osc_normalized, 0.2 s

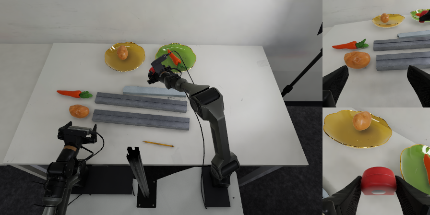R 531 -13 75, 74 39 -55, 57 -80 20, 56. L 177 291 120, 93 -4 -36, -8 -99 -11, 100. Camera -195 -36 889, 52 -2 -85, 0 -100 2

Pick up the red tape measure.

[-0.016, 0.051, -0.171, 0.117, 0.060, -0.080, 0.70, 0.000, 0.000, 0.000, 0.000, 0.000, 0.000, -1.00]
